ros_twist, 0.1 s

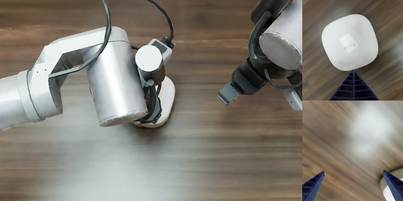R 411 -200 110, 0 0 -100, -67 74 0, 103. L 367 19 101, 16 -12 -98, -60 -80 0, 0. Camera 150 1 866, 28 -2 -96, -1 -100 1

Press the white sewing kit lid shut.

right_twist: {linear: {x: 0.000, y: 0.000, z: 0.000}, angular: {x: 0.00, y: 0.00, z: 0.00}}
right_gripper: {position: 0.103}
left_twist: {linear: {x: 0.000, y: 0.096, z: 0.124}, angular: {x: -0.01, y: 0.03, z: 0.04}}
left_gripper: {position: 0.041}
